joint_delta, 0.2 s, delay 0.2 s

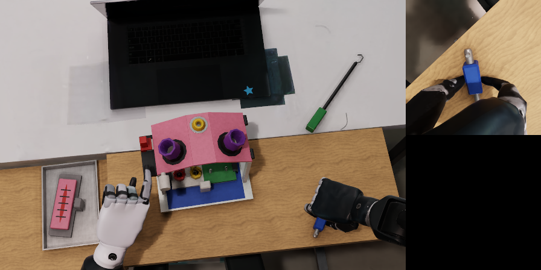R joints -59 -63 95 -5 -36 -7 -2, 362 -252 10, -7 1 -100, 59 81 -3, 19, tips 10 93 161, 10 138 177, -5 100 117, -19 108 113, -38 117 111. L joints -5 14 -18 -13 104 6 25, 420 119 159, 95 -14 -27, 16 -51 84, 47, tips 10 97 159, 11 165 162, 26 112 111, 34 109 111, 57 108 108. Camera 117 6 1117, 37 -1 -93, -3 -100 0

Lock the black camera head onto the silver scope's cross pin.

R502500501501501501501481t500500500i500500500 L558424513440452528384505t500500500i500500500
